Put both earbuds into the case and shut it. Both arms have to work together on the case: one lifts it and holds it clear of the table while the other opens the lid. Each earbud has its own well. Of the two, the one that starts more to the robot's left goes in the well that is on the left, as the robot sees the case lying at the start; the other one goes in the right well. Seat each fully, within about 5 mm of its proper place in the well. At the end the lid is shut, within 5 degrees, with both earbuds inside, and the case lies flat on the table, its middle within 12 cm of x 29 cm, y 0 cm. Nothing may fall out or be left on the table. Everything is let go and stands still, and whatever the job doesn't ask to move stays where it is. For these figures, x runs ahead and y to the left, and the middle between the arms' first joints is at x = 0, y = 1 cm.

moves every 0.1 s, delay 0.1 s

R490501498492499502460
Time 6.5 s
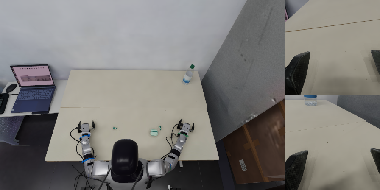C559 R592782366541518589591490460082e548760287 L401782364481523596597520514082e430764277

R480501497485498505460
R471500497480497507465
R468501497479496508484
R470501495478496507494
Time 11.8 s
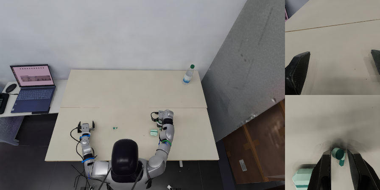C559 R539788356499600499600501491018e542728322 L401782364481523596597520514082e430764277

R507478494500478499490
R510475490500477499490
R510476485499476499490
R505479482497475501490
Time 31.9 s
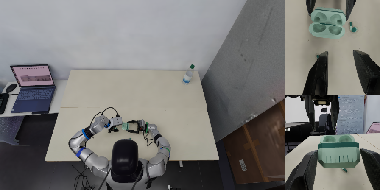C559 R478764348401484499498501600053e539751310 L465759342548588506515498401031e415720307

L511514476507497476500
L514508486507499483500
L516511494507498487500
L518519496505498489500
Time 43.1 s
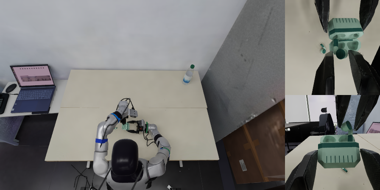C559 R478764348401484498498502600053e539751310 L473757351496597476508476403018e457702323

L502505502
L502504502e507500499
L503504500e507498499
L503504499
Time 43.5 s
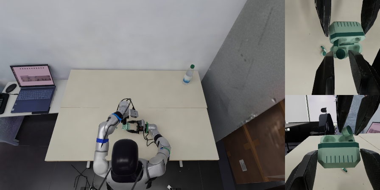C559 R478764348401484499499502600053e539751310 L474759351496597476509476403018e458703323

L503504499
L503504498
L503504498
L503503498
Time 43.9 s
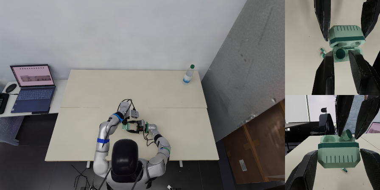C559 R478764348401484499498501600053e539751310 L475760351497597476509476403018e459703323

L503502499
L502501500
L501501500
hold
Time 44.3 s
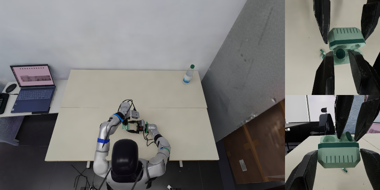C559 R478764348401484499498501600053e539751310 L476761351496597476509476403018e460703323

hold
L500501500500500500514
L500501500500500500507
hold
hold
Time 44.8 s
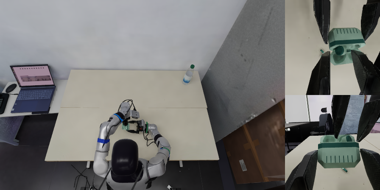C559 R478764348401484499498502600053e539751310 L476761351496597476509476403026e460703323

hold
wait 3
L496492501502498495508
L493483502505495491508
L488484500507493487500
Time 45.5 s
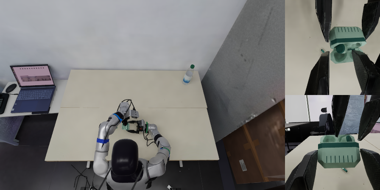C559 R478764348401484499498502600053e539751310 L476760351498597477509477403028e459702323

L487491497508492485500
L485501495508492484500
L485507495509492484500
L486512495509493483500
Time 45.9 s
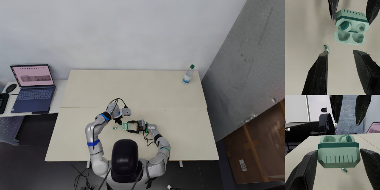C559 R478764348401484499498502600053e539751310 L467757352519598491520487403032e441697318

L487515495509494483500
L489517496510494483500
L491517497510494483500
L492518497511494482500
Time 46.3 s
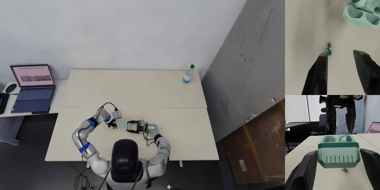C559 R478764348401484499498502600053e539751310 L459763351538592505531492405032e425701311

L493518499511494482500
L492518500512493482500
L492518501512494483500
L493516501512494484500
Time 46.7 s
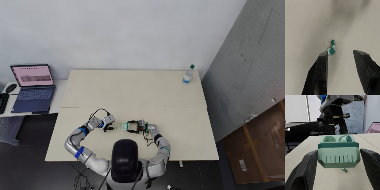C559 R478764348401484499498502600053e539751310 L453772350554582520541495409032e415708304

L496512502511495485500
L496508503510495488500
L499502504507498492500
L499501503506498493500
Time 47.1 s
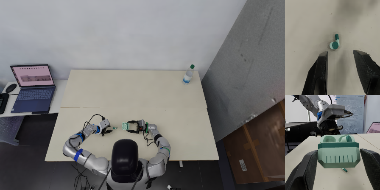C559 R478764348401484499498502600053e539751310 L450779349563571532547498412032e411715301

L499503502505498493500
L500504501504498493500
L501502502504498493500
L500501502504498494500
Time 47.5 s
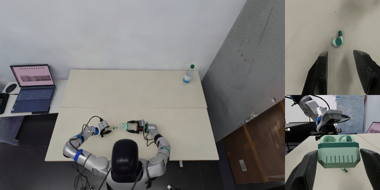C559 R478764348401484499498502600053e539751310 L448782349566565537550499413032e411718300

L500501502504497494500
L500501502504497494500
L502499502503498495500
L503497502502499496500
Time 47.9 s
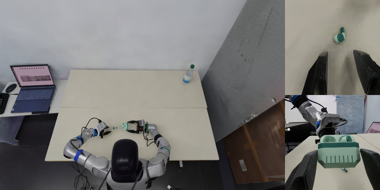C559 R478764348401484499498502600053e539751310 L447784349568561541552499415032e410720300

L503496502501500497500
L503497500
L503498500
L504498500
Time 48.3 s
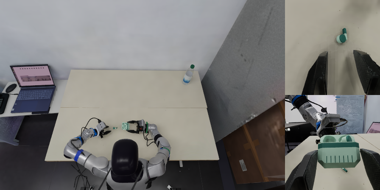C559 R478764348401484499498502600053e539751310 L446783350568560542553500415032e411721300

L503498500
L502498500
hold
hold
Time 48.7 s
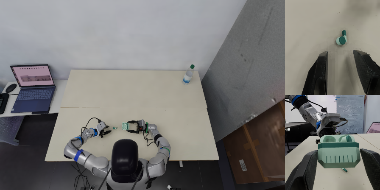C559 R478764348401484499498502600053e539751310 L447783350569559542553499415032e411721300

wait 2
L509503503500498501500
L517505506500497501500
L518509506
L513511506
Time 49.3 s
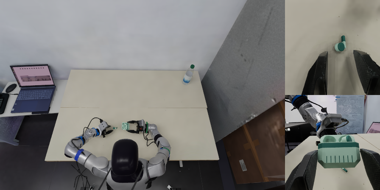C559 R478764348401484498498502600053e539751310 L451784351568558544554499416032e411722301

L508510506
L504509506
L501505504
L500502502
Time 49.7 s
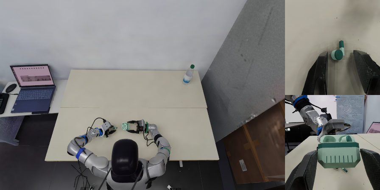C559 R478764348401484498498502600053e539751310 L455787352568559543554499416032e413724304

hold
hold
L499500501501500500468
L500500501501500500468
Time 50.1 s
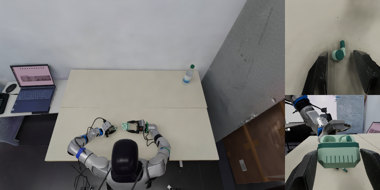C559 R478764348401484498498502600053e539751310 L455787352568559544555499416025e413725304

L500500501501500500482
L500500501500500500483
L500500500500500500483
L500491499500503507490
L500481499500506513490
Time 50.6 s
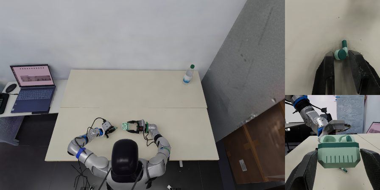C559 R478764348401484498498502600053e539751310 L454787353568559544555499416018e413725304

L499473493498509518490
L497471487496510520490
L496467483496510521490
L496465481495510521490
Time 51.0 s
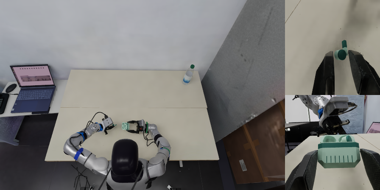C559 R478764348401484498498502600053e539751310 L454773354559570540545513412018e412712302

L500467482495510521490
L503470483495509521490
L511476484496509521490e509485505
L516480486497509521490e514485513
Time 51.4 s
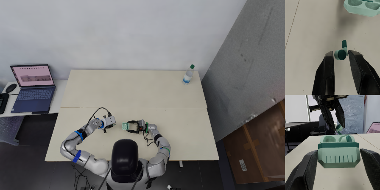C559 R478764348401484498498502600053e539751310 L455759349545584532530519407018e414702299

L524484489499509520490
L525487492500507518490
L518494493499504512490
L513497495499503511490
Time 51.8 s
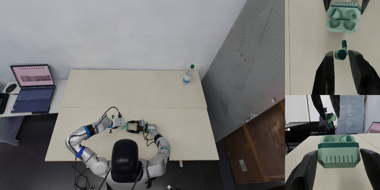C559 R478764348401484498498502600053e539751310 L464754345528593525513522403018e421696305

L513498498500504511490
L514499499501504511490
L509498501501502508490
L506500502501501506490
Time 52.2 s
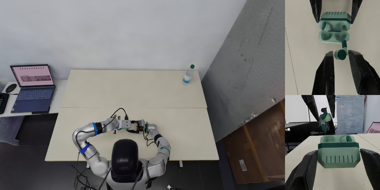C559 R478764348401484498498502600053e539751310 L470754343517596523503522403018e430692310

L504502504501502506490
L503504504501502506490
L503505504501502507490
L502505505501502507490
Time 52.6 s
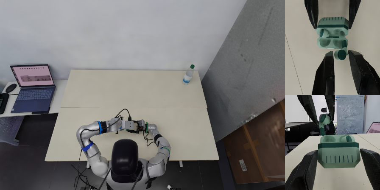C559 R478764348401484498498502600053e539751310 L472755343511597522498522402018e435691313

L500504505501501506490
L498501505502500503490
L497500504
L498500504
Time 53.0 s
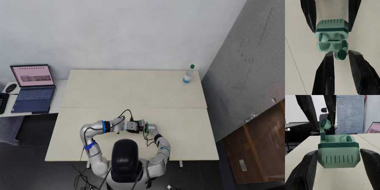C559 R478764348401484498498502600053e539751310 L473756343506597522494522403018e438691315

L498500503
L498499503
L498499502
L499500502
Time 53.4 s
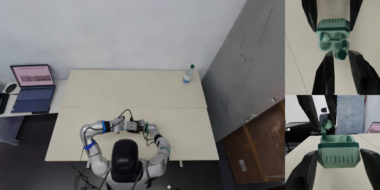C559 R478764348401484498498502600053e539751310 L473757344506597522494523403018e438691315

hold
hold
hold
hold
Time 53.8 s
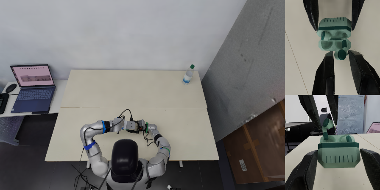C559 R478764348401484498498502600053e539751310 L472756344506597523495523403018e438692315

L502502500499501499490
L504504500499503498490
L505505500499503498490
L505505499
L504505498
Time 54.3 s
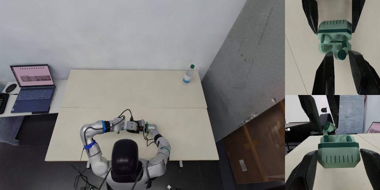C559 R478764348401484499498502600053e539751310 L473758344507597522493523403018e438692315

L503504497
L503504496
L503504496
L504504498
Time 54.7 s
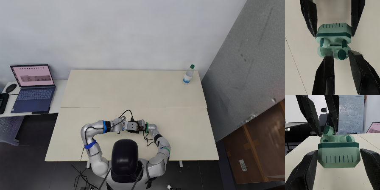C559 R478764348401484499498502600053e539751310 L474759344508597523493523403018e438693316

L504504499
L505503500
L505503500
L504503500
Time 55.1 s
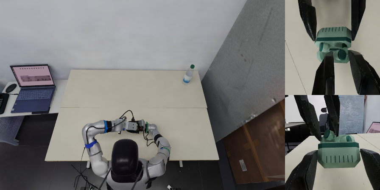C559 R478764348401484499498502600053e539751310 L475760345507597523492523403018e440694317

L504502500
L503501500
L502500499
hold
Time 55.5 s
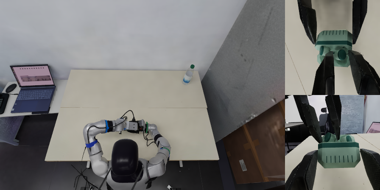C559 R478764348401484499498502600053e539751310 L476761345507597522492523403018e441694317

hold
hold
L501500499500500500514
L501500500500500500507
hold
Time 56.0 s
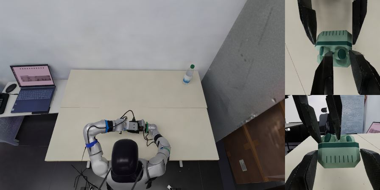C559 R478764348401484498498502600053e539751310 L476761345508597522493523403020e441694318

hold
hold
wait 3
L497493499498500498500
L494487498497499496500
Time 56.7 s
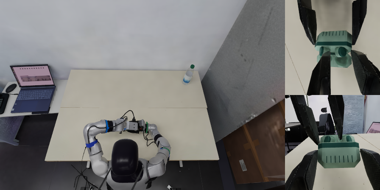C559 R478764348401484499498502600053e539751310 L476761344508597521493522403025e440694317

L489485501495499491500
L485489501492499488500
L482499505490499485500
L483507506489499484500
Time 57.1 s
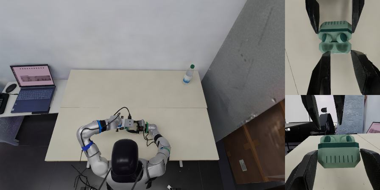C559 R478764348401484499498502600053e539751310 L472757345519597514498515401025e432694314

L487513508489499484500
L491515508490499485500
L500515506494499489500
L507513504497500492500
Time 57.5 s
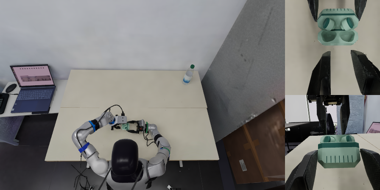C559 R478764348401484499498502600053e539751310 L467762347537593501503500400025e425701313

L512504501499500496500
L514497501
L514492500
L514491500
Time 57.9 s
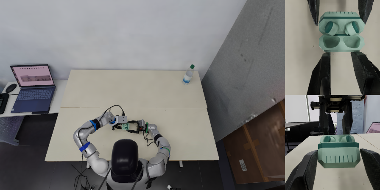C559 R478764348401484499498501600053e539751310 L469765347539592500504498400025e426703314

L515489500
L516488500501502497500
R498500498 L516487499501502497500
L511489499
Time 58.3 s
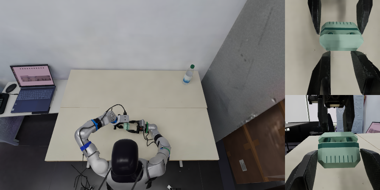C559 R478764348401484499499502600053e539751310 L473762348540592500504498400025e428702315

L507489500
L507488500
L502485500500502497500
L497482499500502497500
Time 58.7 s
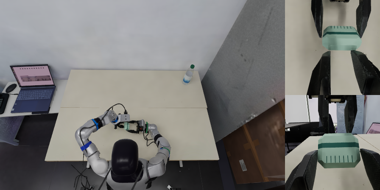C559 R478764348401483499498501600053e539751310 L474760348539592500504498400025e428701315

L496488500
L498494500
L501498500
hold
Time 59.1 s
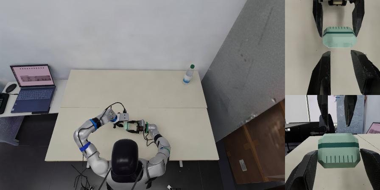C559 R478764348401483498498501600053e539751311 L473756348541591499503498400025e427699313

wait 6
R499506501500500492490 L491495499
R498512502500500485490 L481490499
R496514501500499481490 L468492500
R495514500500499481490 L462498500
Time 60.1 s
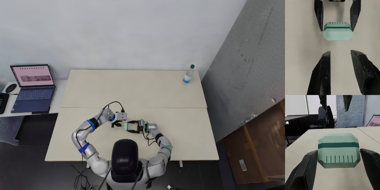C559 R479767348400495498498502600053e541749311 L469753348542591500503499400025e425699311

R496511500500500486490 L470501500
R496511501500500486490 L471503500
R496512502501500483490 L467503499
R498508503501500487490 L475503500
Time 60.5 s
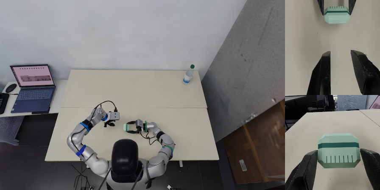C559 R477772348401515498498502600053e544744313 L458752348542591500503499400025e420700307

R498511501500501487490 L489503499
R498512503500501484490 L498503499
R498514503501500480490 L499503499
R498516503501501479490 L499503499
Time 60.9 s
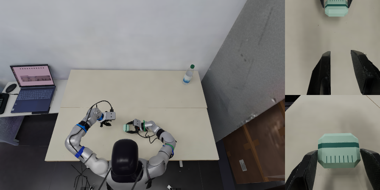C559 R477776349406534498498502600053e545739316 L453752348542591501503499400025e418701305

R499518503500501479490 L499503499
R500517503500501480490 L499502499
R500511504500501486490
R499508502501501490490
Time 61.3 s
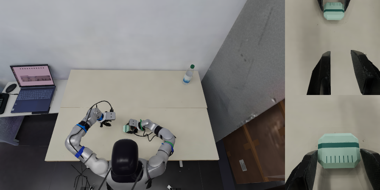C559 R477782349418557498499502600053e543734319 L453753348542591500503499400025e418701305

R499507503501501491490
R499506503501501491490
R498505503501500492490
R499505503501500493490
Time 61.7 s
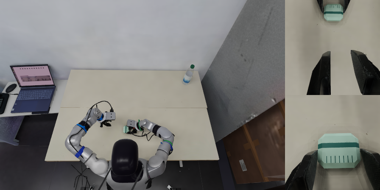C559 R477786349425566498500503600053e541733321 L453753348542591500503498400025e418701305

R499505503502500493490e495501502
R501505504502501494490
R502504504501502496490
R503504502500502498490
